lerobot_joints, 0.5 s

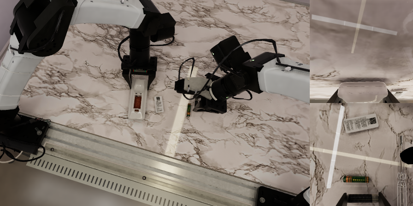R joints 46 106 62 -32 -23 -52, 214 -93 40, -10 44 -89, 98 18 -3, 41. L joints -44 135 102 -73 23 -54, 232 92 14, -44 -11 -89, 23 -97 0, 51. Camera -101 -39 701, 39 9 -92, 28 -96 2
{"right_j1.pos": 46.1, "right_j2.pos": 105.6, "right_j3.pos": 62.3, "right_j4.pos": -31.7, "right_j5.pos": -22.7, "right_j6.pos": -51.8, "right_grip.pos": 44, "left_j1.pos": -44.1, "left_j2.pos": 135.0, "left_j3.pos": 101.7, "left_j4.pos": -73.0, "left_j5.pos": 22.8, "left_j6.pos": -53.6, "left_grip.pos": 54}

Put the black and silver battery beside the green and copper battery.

{"right_j1.pos": 44.7, "right_j2.pos": 107.1, "right_j3.pos": 59.0, "right_j4.pos": -28.2, "right_j5.pos": -23.4, "right_j6.pos": -54.8, "right_grip.pos": 39, "left_j1.pos": -44.4, "left_j2.pos": 135.5, "left_j3.pos": 101.7, "left_j4.pos": -72.7, "left_j5.pos": 21.5, "left_j6.pos": -53.2, "left_grip.pos": 32}
